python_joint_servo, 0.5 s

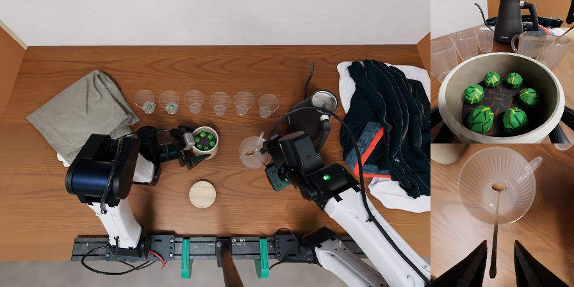R joints 24 63 43 -46 -2 -4, 221 -141 114, 34 19 -92, 48 -88 0, 31. L joints -5 117 27 63 63 24, 319 70 53, 32 -92 -21, -94 -33 1, 88. Camera 60 32 786, 33 -1 -94, 0 -100 0
right.servo_j([0.425, 1.105, 0.743, -0.812, -0.040, -0.067])
right.gripper.move(0.031)
left.servo_j([-0.092, 2.050, 0.472, 1.108, 1.097, 0.412])
left.gripper.move(0.088)

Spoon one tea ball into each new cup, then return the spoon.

right.servo_j([0.442, 1.129, 0.737, -0.799, -0.038, -0.059])
right.gripper.move(0.030)
left.gripper.move(0.080)
